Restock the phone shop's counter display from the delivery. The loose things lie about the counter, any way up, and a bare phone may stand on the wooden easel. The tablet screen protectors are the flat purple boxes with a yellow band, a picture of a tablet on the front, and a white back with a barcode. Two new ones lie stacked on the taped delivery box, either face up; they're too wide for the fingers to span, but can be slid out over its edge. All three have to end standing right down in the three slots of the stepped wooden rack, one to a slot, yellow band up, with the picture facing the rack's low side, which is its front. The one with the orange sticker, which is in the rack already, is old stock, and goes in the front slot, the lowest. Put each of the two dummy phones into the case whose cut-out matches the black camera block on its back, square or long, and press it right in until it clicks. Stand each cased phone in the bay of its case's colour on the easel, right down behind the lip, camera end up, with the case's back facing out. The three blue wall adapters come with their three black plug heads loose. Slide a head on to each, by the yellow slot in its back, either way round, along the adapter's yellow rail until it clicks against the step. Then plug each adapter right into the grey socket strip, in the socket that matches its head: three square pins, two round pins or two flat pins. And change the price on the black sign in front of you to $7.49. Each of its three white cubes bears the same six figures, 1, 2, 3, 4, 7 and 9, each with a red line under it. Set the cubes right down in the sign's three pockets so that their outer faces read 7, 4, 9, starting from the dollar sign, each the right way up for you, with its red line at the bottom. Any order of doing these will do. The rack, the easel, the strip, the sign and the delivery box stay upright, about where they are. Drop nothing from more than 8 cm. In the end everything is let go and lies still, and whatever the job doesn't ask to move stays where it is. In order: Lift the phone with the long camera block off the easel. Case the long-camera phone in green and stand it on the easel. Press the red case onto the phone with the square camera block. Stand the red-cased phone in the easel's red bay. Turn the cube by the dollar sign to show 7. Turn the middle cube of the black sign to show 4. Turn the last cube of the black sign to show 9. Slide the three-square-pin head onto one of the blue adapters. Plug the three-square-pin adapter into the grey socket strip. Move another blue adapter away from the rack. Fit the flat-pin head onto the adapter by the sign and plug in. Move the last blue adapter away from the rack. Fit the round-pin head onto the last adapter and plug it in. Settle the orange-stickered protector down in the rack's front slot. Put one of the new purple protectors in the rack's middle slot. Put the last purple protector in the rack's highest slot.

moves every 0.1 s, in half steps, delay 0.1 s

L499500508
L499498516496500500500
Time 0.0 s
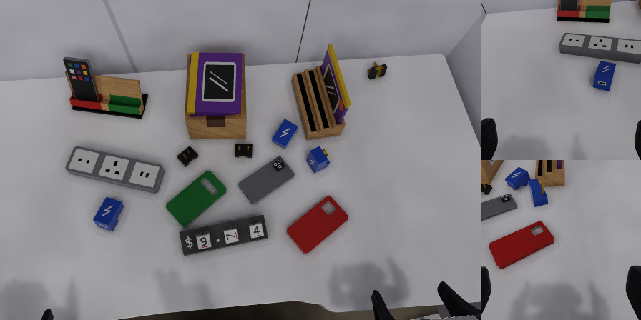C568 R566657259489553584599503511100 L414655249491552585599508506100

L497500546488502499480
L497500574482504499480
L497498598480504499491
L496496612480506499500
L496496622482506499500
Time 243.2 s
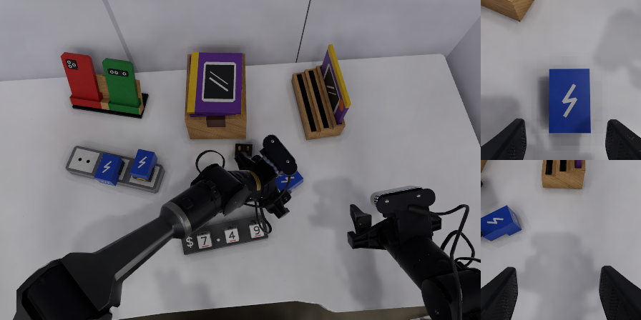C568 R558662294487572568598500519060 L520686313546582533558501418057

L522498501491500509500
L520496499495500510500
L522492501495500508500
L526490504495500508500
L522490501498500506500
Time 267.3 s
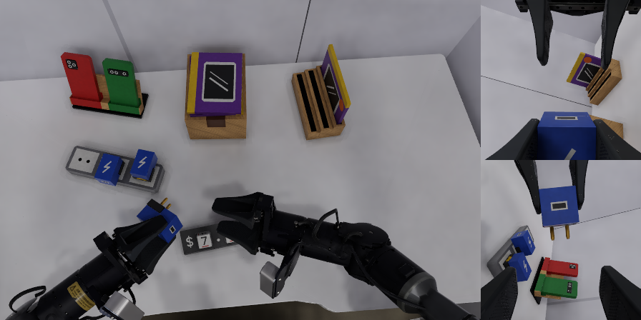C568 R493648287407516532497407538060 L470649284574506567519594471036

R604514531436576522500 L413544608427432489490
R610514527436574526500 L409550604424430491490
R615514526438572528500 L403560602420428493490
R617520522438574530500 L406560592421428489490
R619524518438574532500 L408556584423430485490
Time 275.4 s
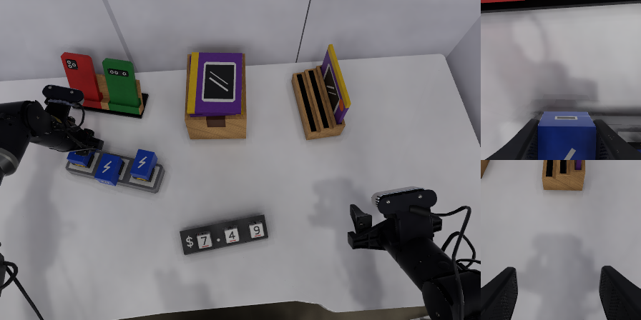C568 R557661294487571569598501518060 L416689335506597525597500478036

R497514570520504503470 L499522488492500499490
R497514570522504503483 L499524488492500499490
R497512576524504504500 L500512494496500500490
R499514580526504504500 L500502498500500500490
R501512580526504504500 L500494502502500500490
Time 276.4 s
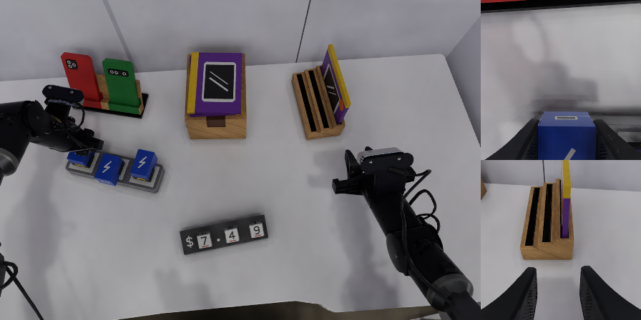C568 R557670324487547587599500515031 L416689335506597525597500478040

R497506568530500506500 L500496500502500500514
R498502566526500506500 L500488494
R495498570524500504500 L499482490498500500500
R496496556518500503500 L497456478500498500500
R496494536512500503500 L496430464
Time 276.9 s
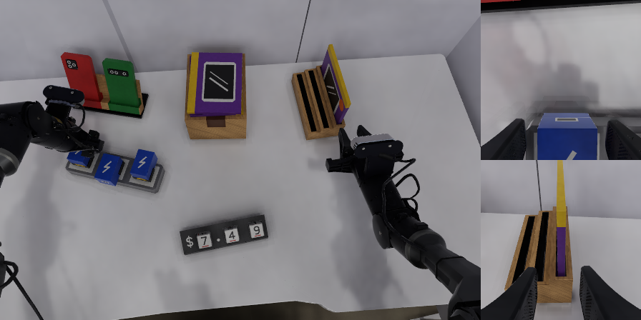C568 R556674338485532594599501515031 L416689335506597525597500478057

R499490518506500502500 L500422446508494501500
R499490510 L505430430514492501500
R500490506 L504450436512490501500
R498492506 L506456436516490501500
R498494506 L507458432520490501500
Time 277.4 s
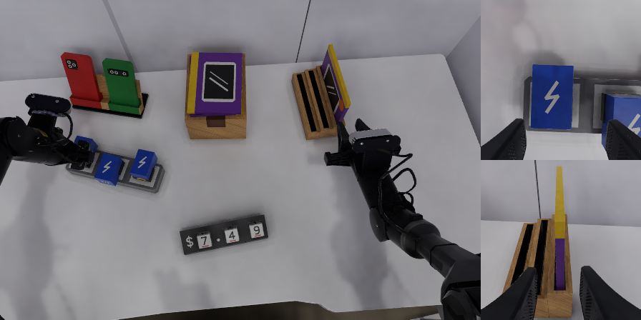C568 R556674341485529595599501515031 L417678324505595530598501481057

R498494506 L505458426524488502500
R498494504 L505456426526488502500
R498496502 L505458424528490500500
L505458422528490500500
L503468450522492499500
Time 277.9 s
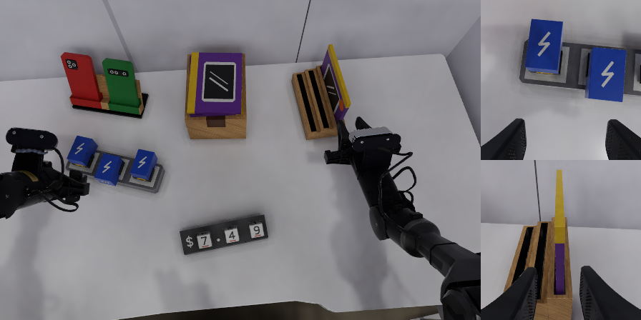C568 R556674342485528595599501515031 L418671308502589545599503489057

L503468450522492497500
L504468442526494498500
L504468436526494498500
L501474454522494499500
L501476462520496499500
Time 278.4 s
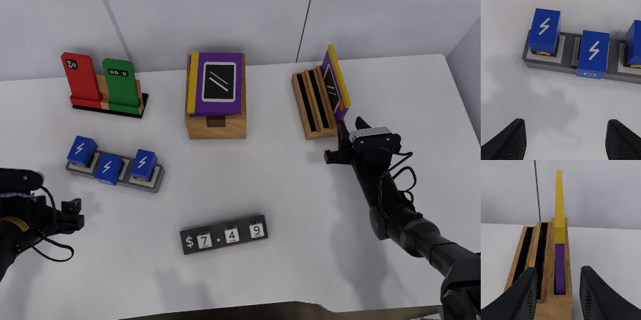C568 R556674342485528595599501515031 L419666295502582558600503494057

L500478466518496497500
L500480466516498497500
L502482472514498497500
L502484476514498499500
L501486480512498499500
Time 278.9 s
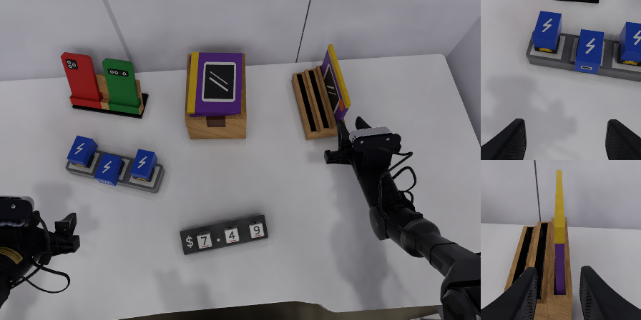C568 R556674342485528595599501515031 L420663288502576565600502496057

L499486484510498499500
L499486484510498499500
L499486484510498499500
L501488486510498499500
L499490492508498501500
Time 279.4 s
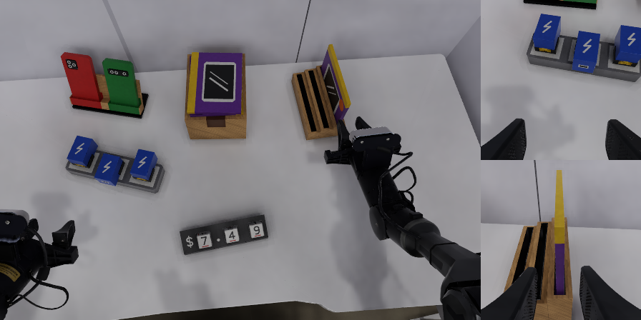C568 R556674342485528595599501515031 L420662285502572569600500497057

L498492496
L498492498
L498492498
L498492500
L500492500
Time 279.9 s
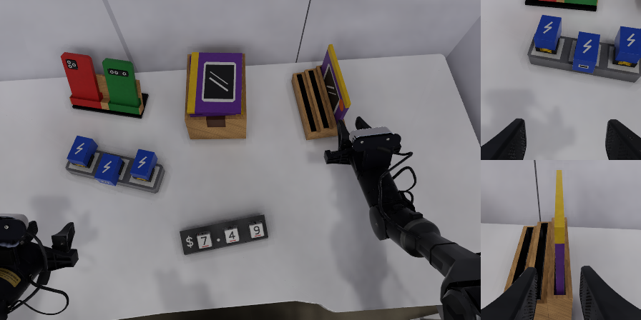C568 R556674342485528595599501515031 L420662284501571570600501497057

L500494500
L500496500
hold
hold
hold
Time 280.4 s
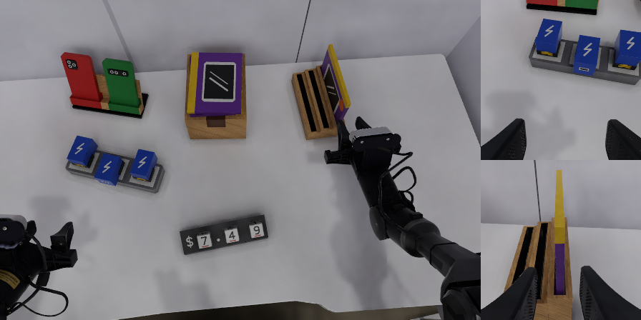C568 R556674342485528595599501515031 L420661284501570571600501498057

R497506516
R494508530
R494510528
R494510526
R494510524
R496510524
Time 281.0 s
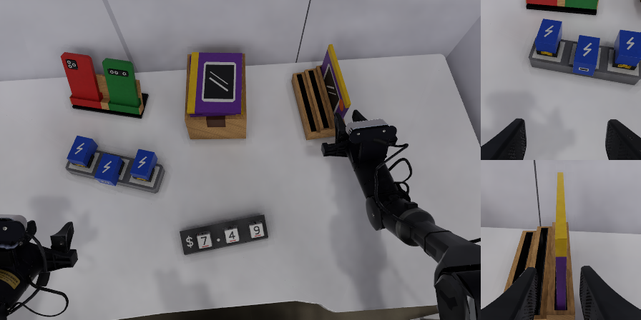C568 R555674347485528595599501516031 L420661284501570571600501498057

R497510520
R499512514
R499512512
R499512514
R497512516
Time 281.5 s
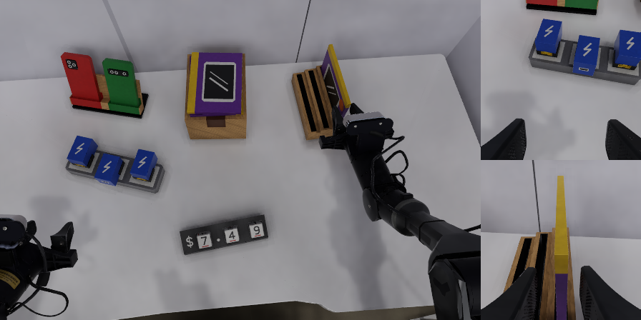C568 R554675351485527595599502516031 L420661284501570571600501498057

R499514510
R500512504
R500512500
R500510500
R500510500
R502510498496500498469
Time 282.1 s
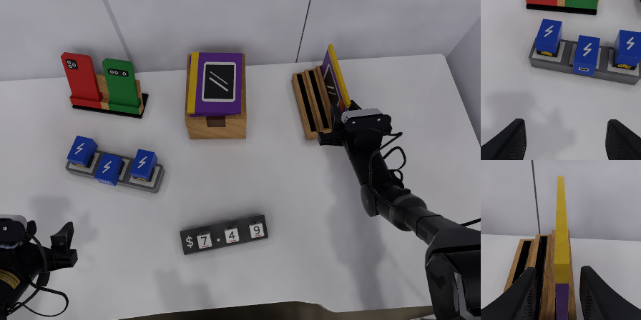C568 R554675352485527595599502516031 L420661284501570571600501498057

R502508498496500498469
R502506500498500498484
R500504500498500500493
R500504498498500500493
R500504498498500500493
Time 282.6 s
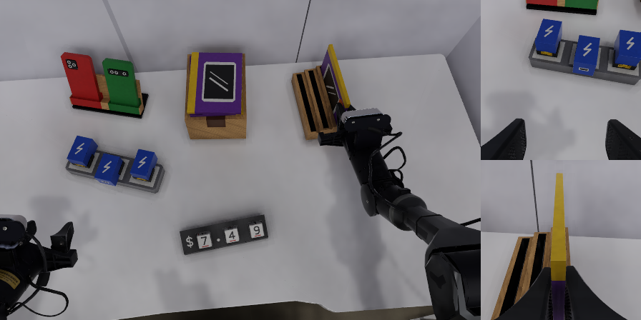C568 R554676352485528595599501515008 L420661284501570571600501498057

R498504498
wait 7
R500480498500500502493
R500456498502500502493
R500444496
R502434498
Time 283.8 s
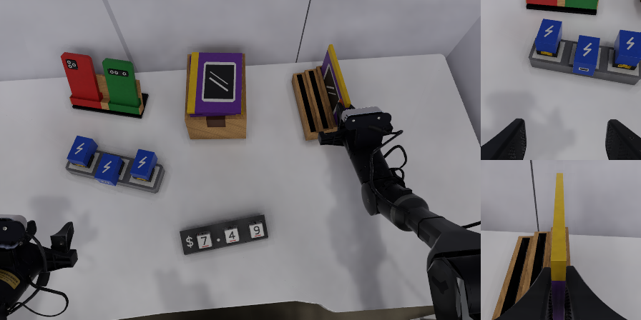C568 R554675352485530594599501515008 L420661284501570571600501498057

R502416500510500501493
R500400504512500501493
R500414504514498501493
R500436506514498501493
R500456506514498501493
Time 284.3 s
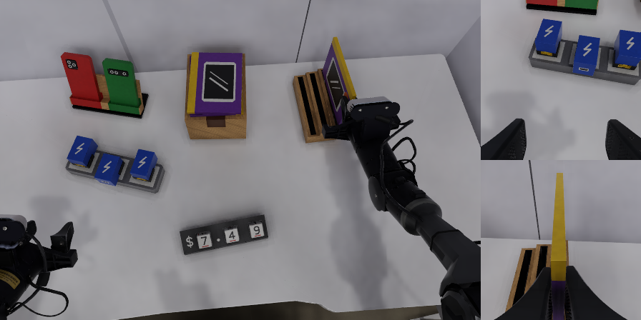C568 R554667351486533593599502514008 L420661284501570571600501498057

R499462508514498499493
R445466516524500502493
R390472525536500504493
R411494514532500502493
R466510500526504502493
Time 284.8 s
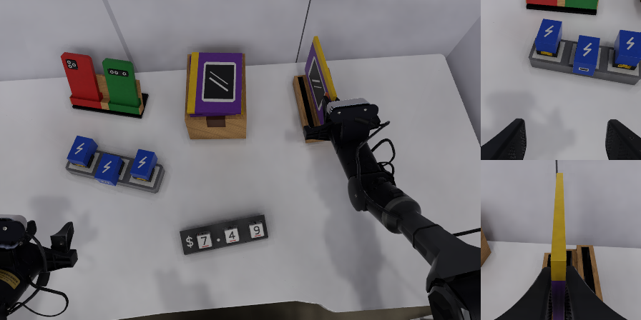C568 R542669352483529594598503517008 L420661284501570571600501498057

R506498498518506501493
R514484501516504501493
R510470507516504501493
R509466509516504503493
R509468509514504503493
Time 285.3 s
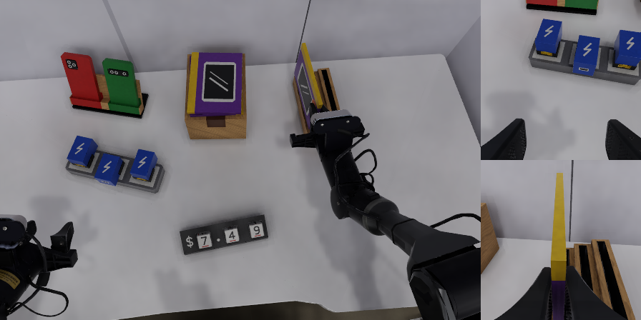C568 R539673351483526595599501517008 L420661284501570571600501498057

R510470507514502503493
R506474506512502501493
R506482504508502501493
R504490502
R504494502
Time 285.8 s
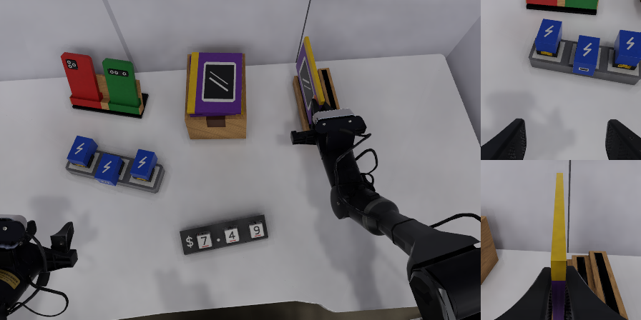C568 R540670351484520597599502516008 L420661284501570571600501498057

R504496502
R502496500
hold
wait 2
R503500492502502500493
R503502486502504498493
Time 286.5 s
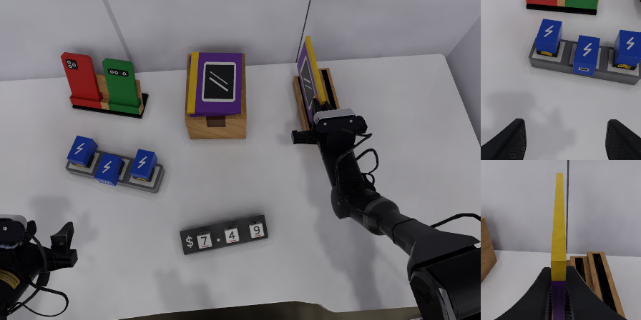C568 R540670351484520597599501516008 L420661284501570571600501498057

R503504482
R501508484
R495510488
R493514487
R493514489
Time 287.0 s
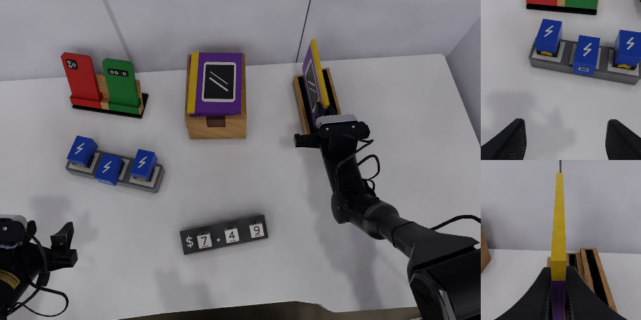C568 R542670350487519597599501513008 L420661284501570571600501498057

R495514492
R494514494
R494516496
R494516496
R494514496
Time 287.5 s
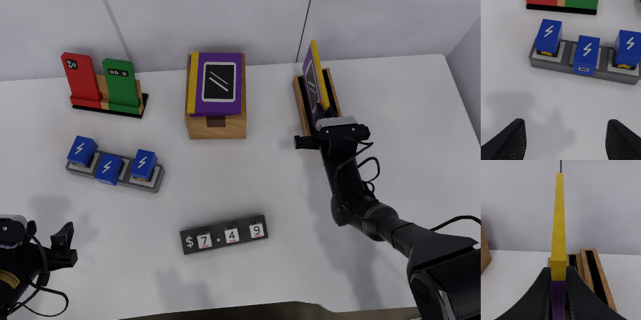C568 R542670349487518598599501513008 L420661284501570571600501498057

R494512496
R496508498
R498506500
hold
hold
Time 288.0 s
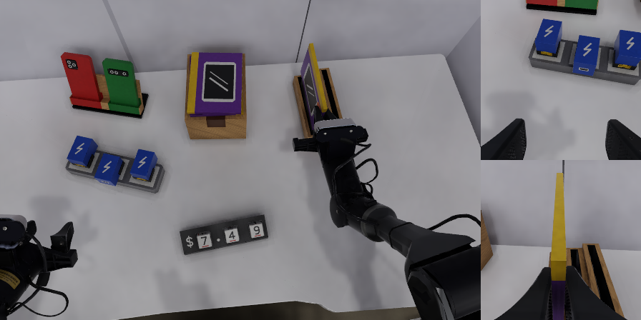C568 R541672348487519597599500513008 L420661284501570571600501498057

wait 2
R498488504
R496478506
R496486504
R498492500
R498498498
R500500496
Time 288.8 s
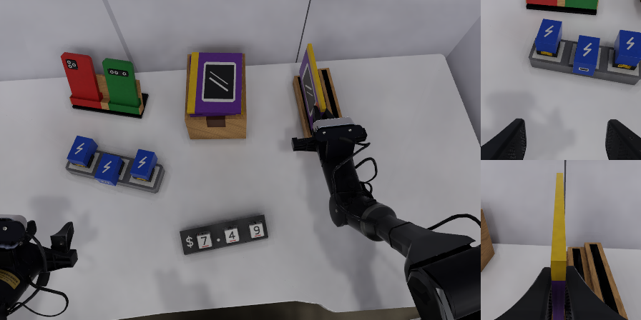C568 R541672349486520597599501514008 L420661284501570571600501498057

hold
hold
hold
hold
R502506498
R502510496
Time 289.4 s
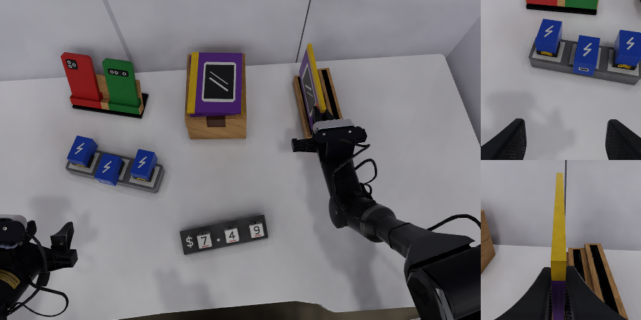C568 R541672348486519597599500514008 L420661284501570571600501498057

R502514494
R502514494
R500514494
R501516492
R501520492
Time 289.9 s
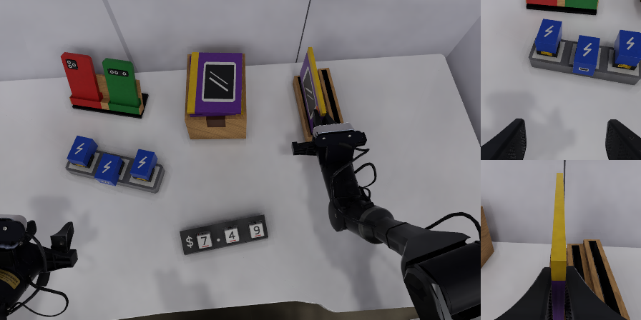C568 R541674347487518597599500513008 L420661284501570571600501498057

R501518492
R500512496
R502516500496500500493
R504520504492500497493
R504520504490500497493
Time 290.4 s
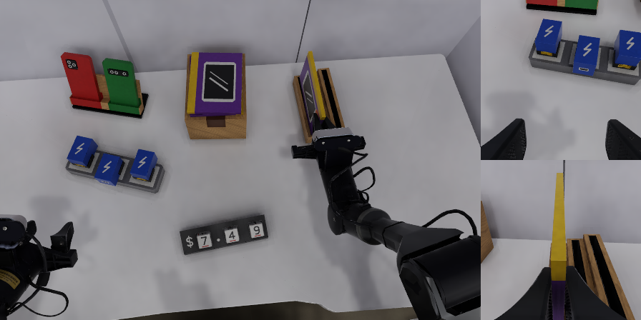C568 R541676346487518598599500513008 L420661284501570571600501498057

R499522508486500497493
R501522514482500497493
R501520512484500497493
R501518510488500499493
R501514508494500500493
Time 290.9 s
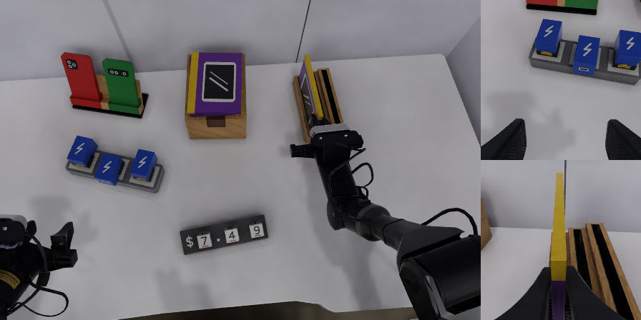C568 R541679347487525596599500513008 L420661284501570571600501498057

R502510506
R502506504
R502502504
R502502504
R502502504
R502502504
R502502504
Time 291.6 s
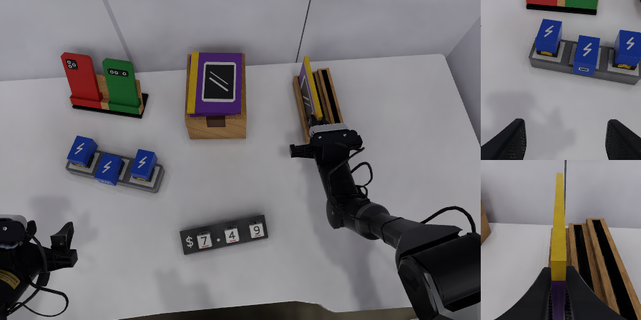C568 R541680348487526596599500513008 L420661284501570571600501498057

R502502504
hold
hold
hold
R500502500498500500523 L506500506498506502500
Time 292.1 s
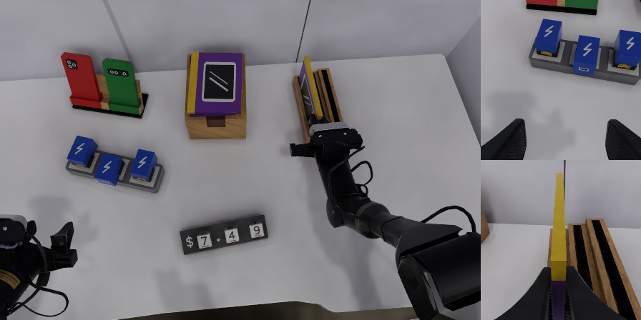C568 R541680348487527596599500513008 L420661284501570571600501498057

R500502500498500500523 L513500515496510506500
R501498490498500500516 L537502543493528516540
R499496478 L562502568488542525540
R506490444494498498500 L580506588486556535527
R512482415490496499500 L588508594485560539508
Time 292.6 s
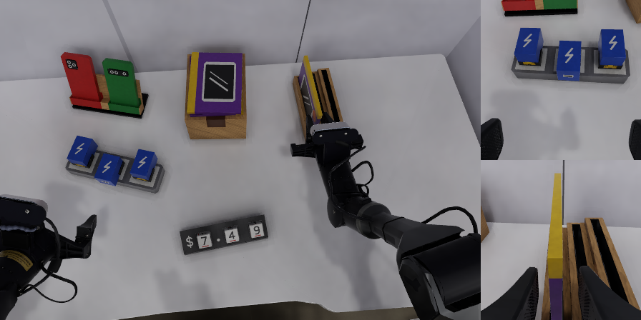C568 R541680347487528595599500513029 L427661291507573568598508481094

R523472395478494499500 L592514596487562543500
R532466388466490500500 L592518594489562543500
R534462382458488497500 L594518595491560543500
R536464376454488495500 L594520595493560544500
R525476397464492496500 L594522593497558546500
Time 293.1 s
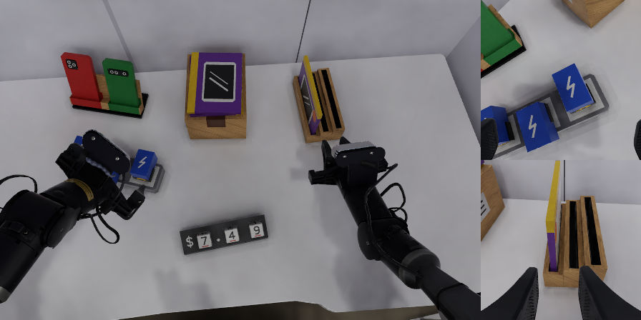C568 R547671327482544588598503518029 L447663312513581558575531441099

R517488423472496496500 L594522591499558546500
R519488427476498494500 L594524591501556546500
R526480418476500494500 L594524591503556544500
R533472396470502492500 L592524588507556545500
R538470380467502490500 L592524586509556545500
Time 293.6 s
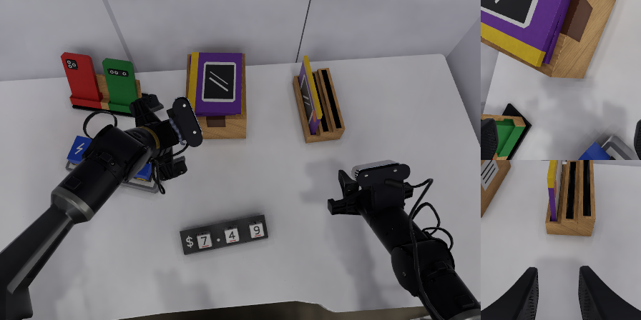C568 R552666310482561577598503520029 L468667333511583554533549419099

R531478402473502490500 L587524578511552541500
R519488429480502493500 L579524572513548539500
R509494462490502497500 L553520548510534529500
R503496482 L532516528505522520500
R497498492 L511510513501510512500
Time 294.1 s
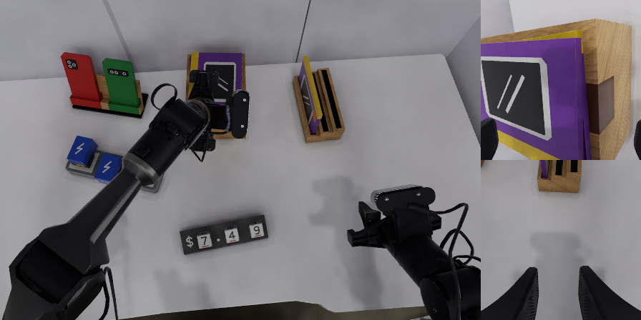C568 R558662295488573568598500518029 L485671348511581558492559420099

R494496496 L502506506500504506500
R494496496 L498506500
R496496496 L498506500
R496498498 L498506500
L496506500
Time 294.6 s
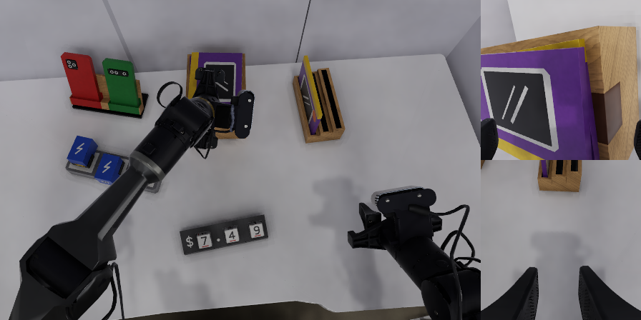C568 R558662294488573568598500518029 L486672349511580559488559420099

L496506500
L498506500
hold
hold
hold
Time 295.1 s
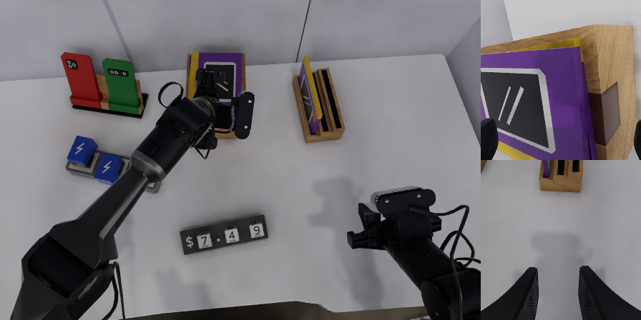C568 R557662294487573568598500518029 L486673349510581558487559420099

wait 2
L497514508
L495530518
L493540518498498500500
L493542514
L494540506496498500500
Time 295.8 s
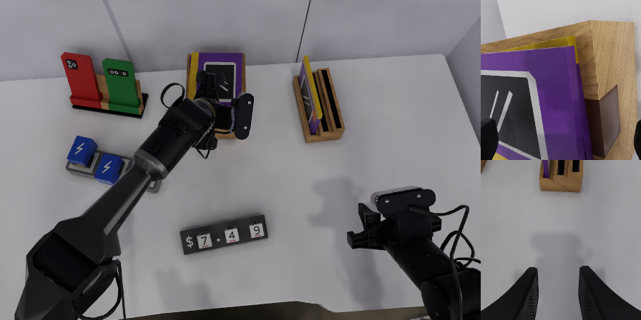C568 R557662294487573568598500518029 L485677351509582557487558419099

L496538500494498500500
L496526500
L496526498
L494524500
L496524500
L497524484
L500522472
L499522460
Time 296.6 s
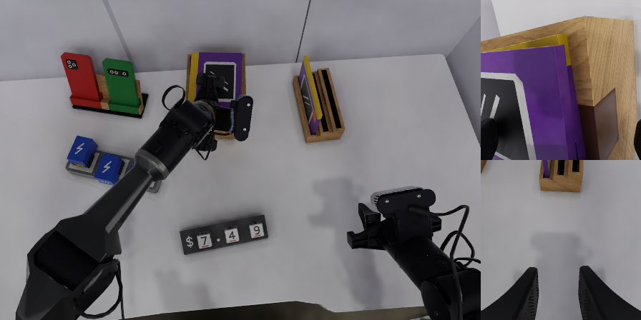C568 R557662294487573568598500518029 L485679351510581558487558420099

L500520448492498503500
L500520444492498503500
L502520442492500503500
L502522442492500501500
L502522444492500501500
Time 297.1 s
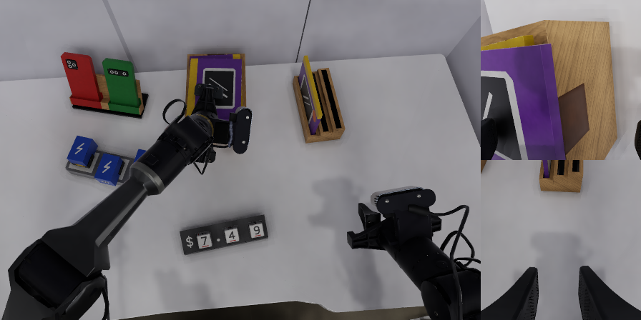C568 R557662294487573568598500518029 L484679344509581558487559420100

L504520442492498501500
L504520442492498503500
L503520454492498503500
L502520468492500501500
L502520476492500501500
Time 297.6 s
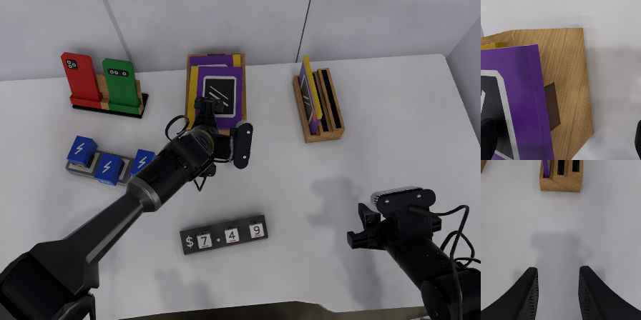C568 R557662294487573568598500518029 L485679337509581558488559420100

L499520478492500503500
L503490484496500502500
L505462490500502498500
L507464492
L506468494
L506470500504500496500
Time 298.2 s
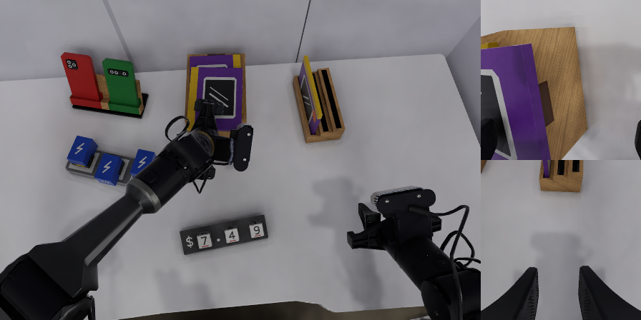C568 R557662294487573568598500518029 L484679336508583556486556419100

L506470502506500496500
L506470502506500494500
L506470504506500494500
L504474504504500494500
L504482504
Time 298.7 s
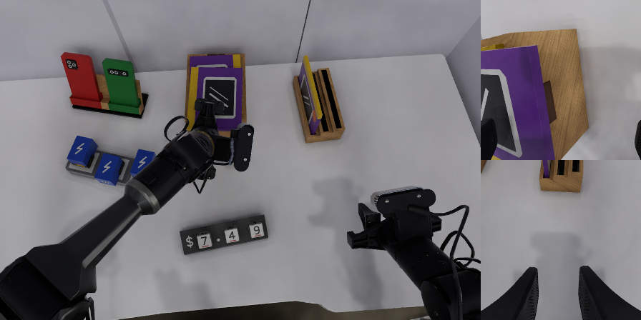C568 R557662294487573568598500518029 L485677335509582557486557419100

L502492502
hold
hold
hold
L500498500500496494500
L500494498501492488500
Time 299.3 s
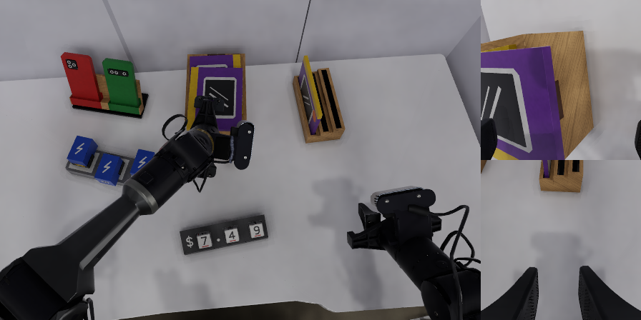C568 R557662294487573568598500518029 L485675336510581558487558420100

L501488488500480464500
L503486478500468444500
L508484472495458425460
L512484471494454415460
L516490471488452411460
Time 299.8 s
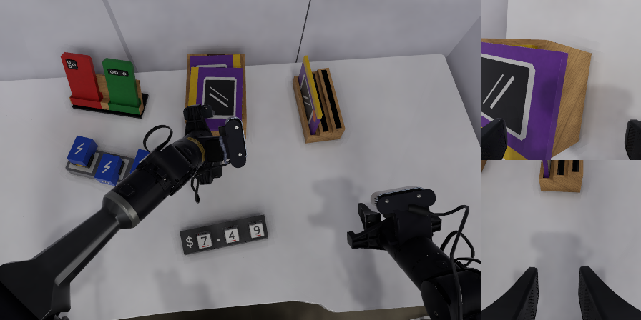C568 R557662294487573568598500518029 L487672332524575561521557421076

L518494473486454411464
L520498477482454411477
L519498481480456410492
L515500489481464427500
L508498495484472443500
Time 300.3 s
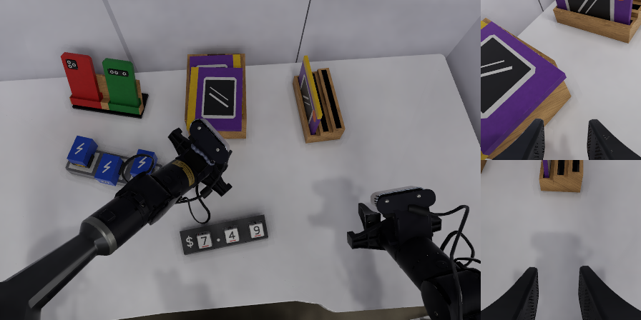C568 R557662294487573568598500518029 L491671326545560566571521433030

L504498496485476451500
L502498494485476451500
L501500492480472437500
L501502492477468424500
L501502492474468416500
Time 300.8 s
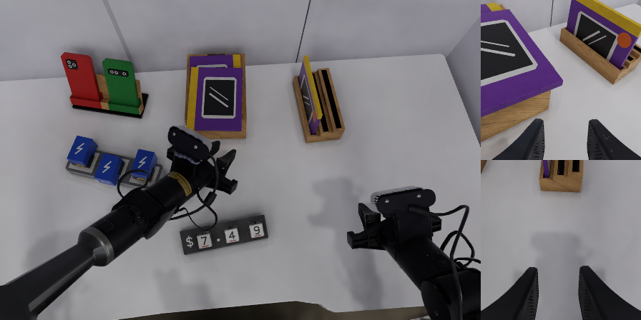C568 R557662294487573568598500518029 L493670324553548570584481449030

L500500496474468412500
L496504502472468410500
L492512505470468410500
L487520509468470410500
L485522511470472410500
